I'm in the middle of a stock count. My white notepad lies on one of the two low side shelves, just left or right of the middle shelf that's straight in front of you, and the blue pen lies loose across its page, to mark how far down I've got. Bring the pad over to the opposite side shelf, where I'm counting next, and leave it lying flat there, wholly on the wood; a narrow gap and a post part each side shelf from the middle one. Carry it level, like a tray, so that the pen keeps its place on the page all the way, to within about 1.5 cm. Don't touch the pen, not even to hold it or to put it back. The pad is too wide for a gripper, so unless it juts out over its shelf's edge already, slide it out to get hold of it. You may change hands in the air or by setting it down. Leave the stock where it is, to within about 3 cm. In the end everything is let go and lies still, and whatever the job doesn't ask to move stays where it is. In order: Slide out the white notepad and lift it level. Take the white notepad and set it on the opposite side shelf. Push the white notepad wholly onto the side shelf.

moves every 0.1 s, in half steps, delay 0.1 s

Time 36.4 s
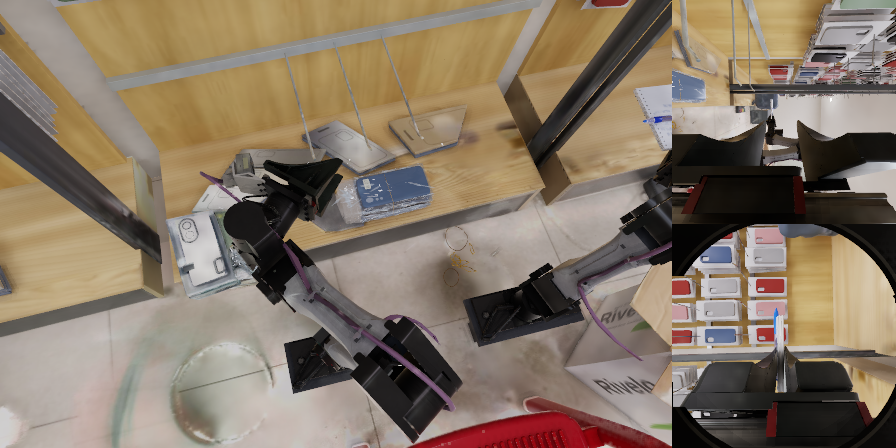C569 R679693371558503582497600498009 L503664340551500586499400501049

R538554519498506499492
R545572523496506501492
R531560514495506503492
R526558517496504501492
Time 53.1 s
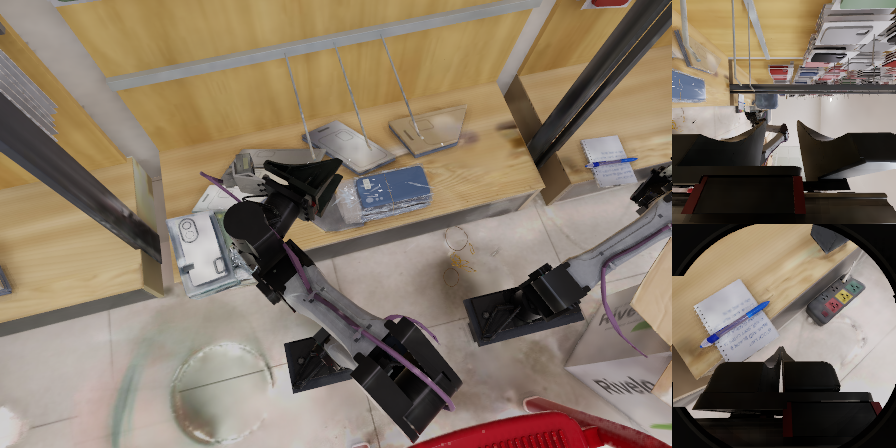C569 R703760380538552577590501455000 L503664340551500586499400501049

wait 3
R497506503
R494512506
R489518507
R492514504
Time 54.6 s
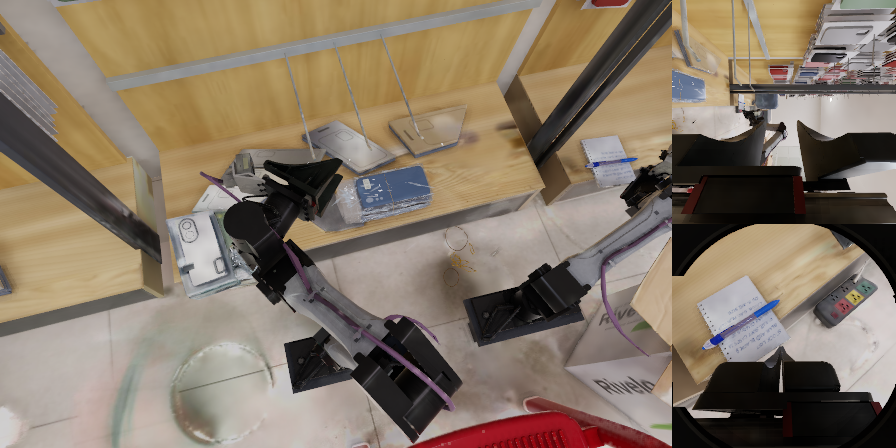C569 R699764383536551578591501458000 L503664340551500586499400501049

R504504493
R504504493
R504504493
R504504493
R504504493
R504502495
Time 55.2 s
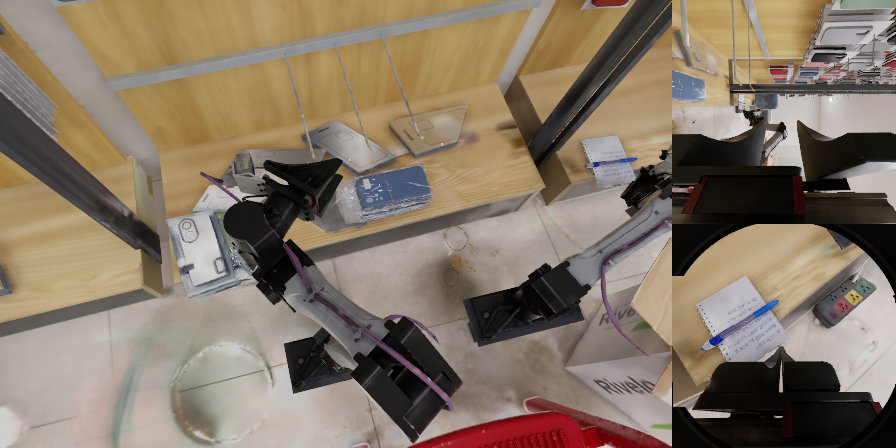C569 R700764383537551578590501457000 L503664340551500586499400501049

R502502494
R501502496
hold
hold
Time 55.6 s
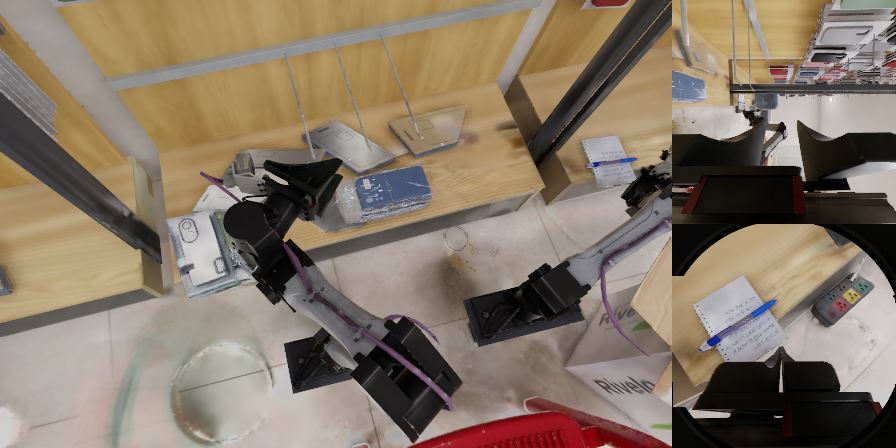C569 R700764383538551577590501456000 L503664340551500586499400501049

R495502503499498502500
R489502509
R485502514500496500500
R481502519500494500500
R479502519499494502500
R479502519499494502500
R479500520500492500500
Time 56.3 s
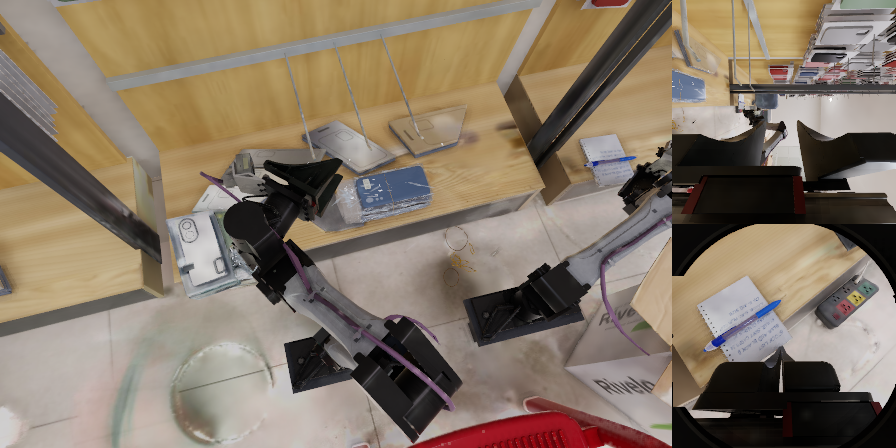C569 R698764385536551578591501458000 L503664340551500586499400501049

R477500520500492500500
R477502520499492502500
R474500521499492502500
R474500521499492502500
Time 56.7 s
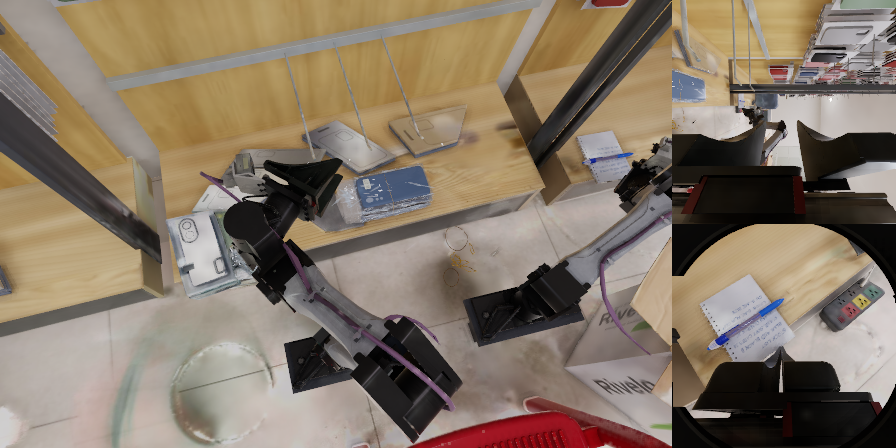C569 R695764388534551579592500460000 L503664340551500586499400501049

R474502521499492502500
R475500519499492502500
R475502519499492502500
R473502519499492502500
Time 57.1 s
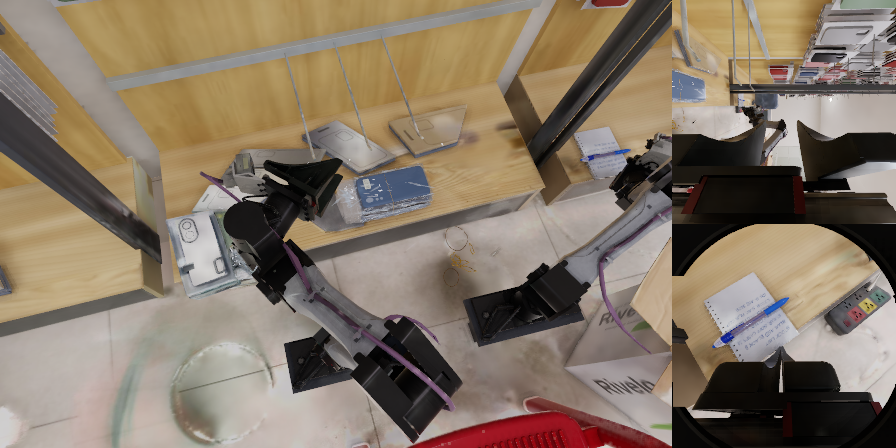C569 R693764391532551580593500462000 L503664340551500586499400501049

R472502521499492502500
R470502520499490502500
R471502518499492502500
R474502517499492502500
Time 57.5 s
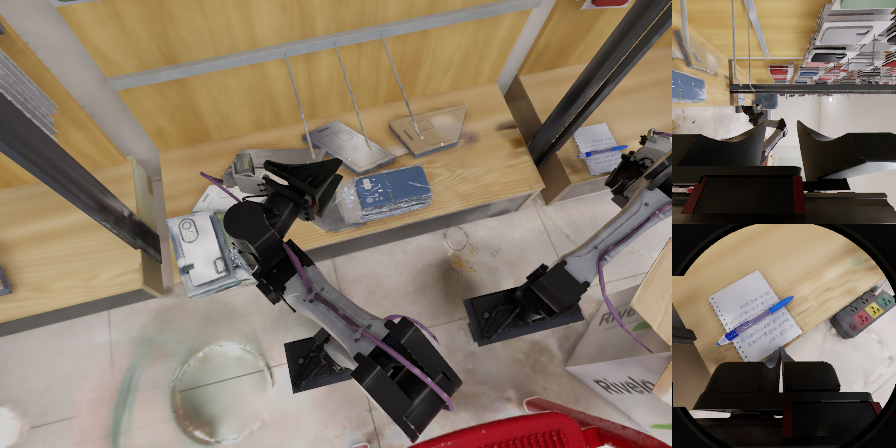C569 R690764393530551580594500465000 L503664340551500586499400501049

R474502517499492502500
R477502512499492502500
R484502505499494502500
R503482478
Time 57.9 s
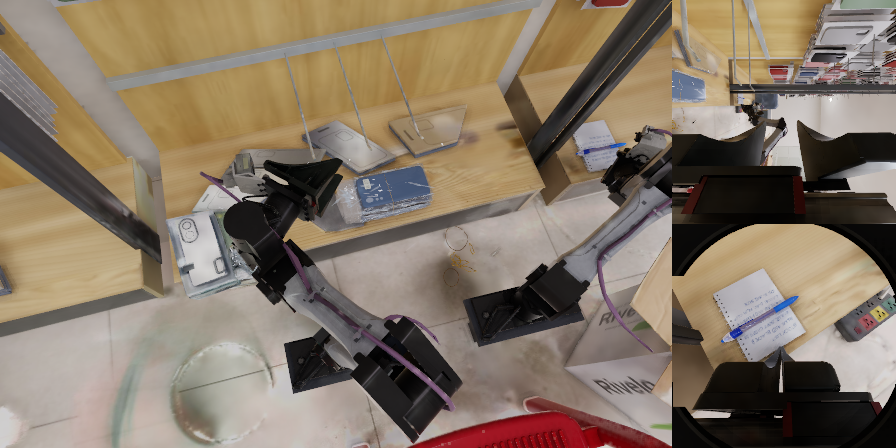C569 R688764396529551581594500467000 L503664340551500586499400501049

R519462454502494501500
R517428447503488499500
R523394442503484497500
R515362465507476492540
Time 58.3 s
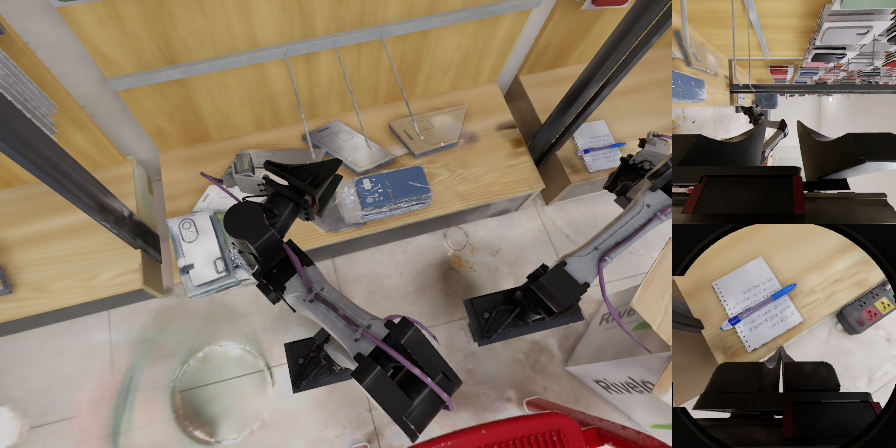C569 R688762388524556580595505469000 L503664340551500586499400501049

R503344484513470487540
R500350494513470485540
R501364496513472485540
R506406496511480487540
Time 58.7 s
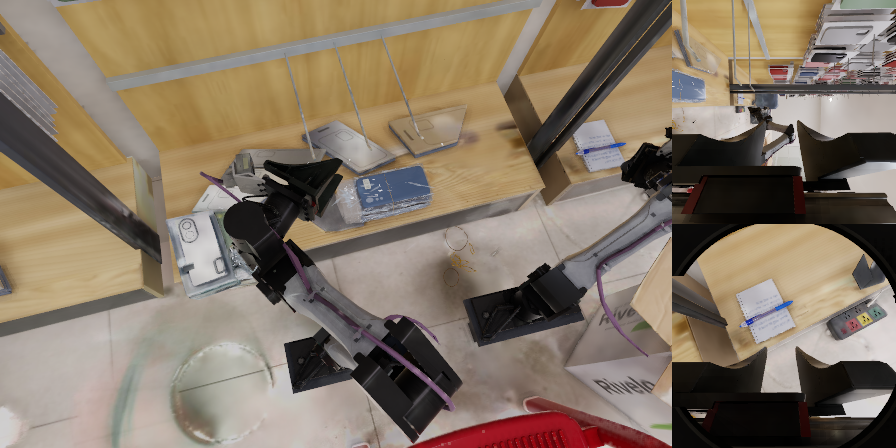C569 R689744386516553583598504479056 L503664340551500586499400501049

R511432499511486487522
R510458501507492490505
R506470500504494493500
R506474502504496495500
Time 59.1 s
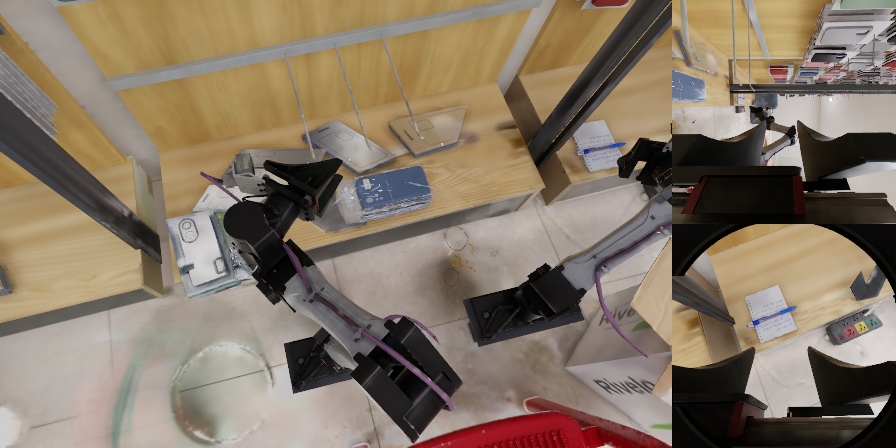C569 R688739386512552585599502485086 L503664340551500586499400501049

R504480501503496497500
R503484503
R501490504503496499500
R499494504
R499494502
R500496500
R500496500
R500496500
R500496500
R500496500
R500496500
hold
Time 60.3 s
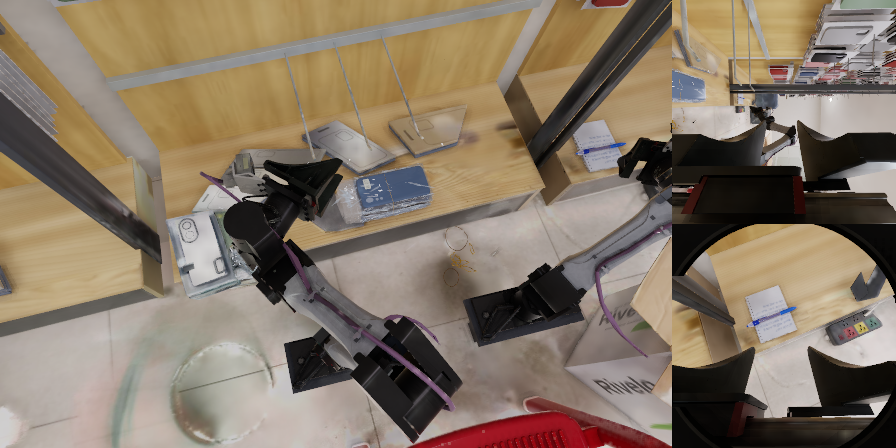C569 R688739387512552585599502485086 L503664340551500586499400501049

hold
hold
hold
hold
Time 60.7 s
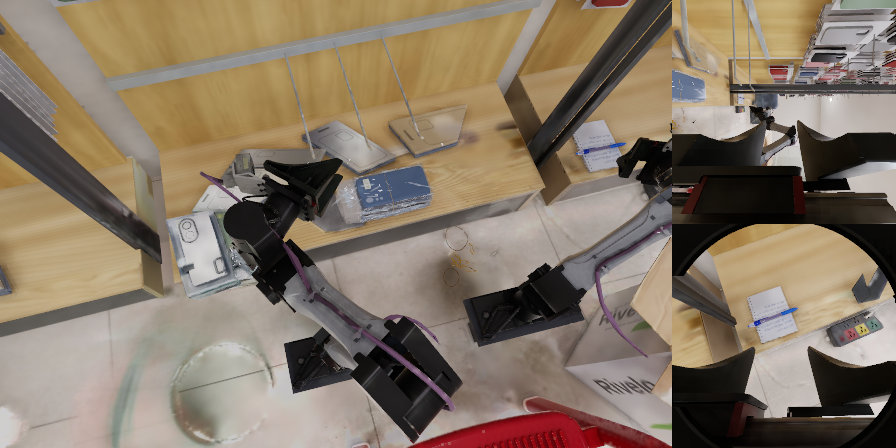C569 R688739387511551585599502486086 L503664340551500586499400501049

hold
hold
hold
hold
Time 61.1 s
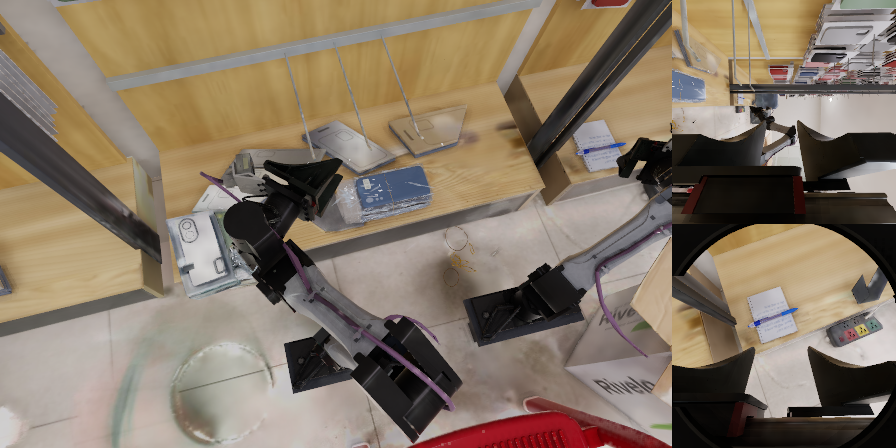C569 R688739387511551585599502486086 L503664340551500586499400501049

hold
hold
hold
hold
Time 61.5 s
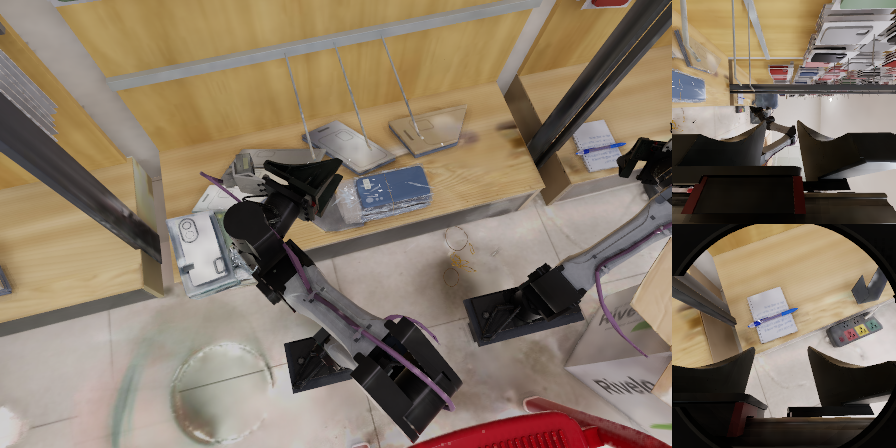C569 R688739387511551585599502486086 L503664340551500586499400501049

hold
hold
hold
hold
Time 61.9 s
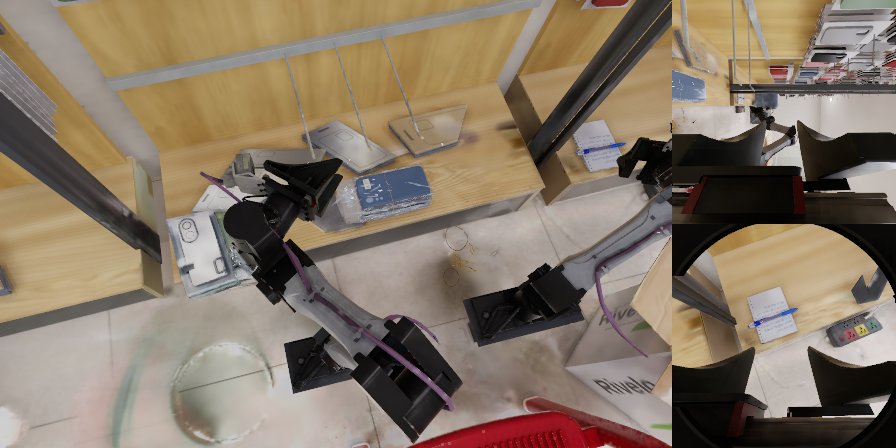C569 R688739387511551585599502486086 L503664340551500586499400501049

done
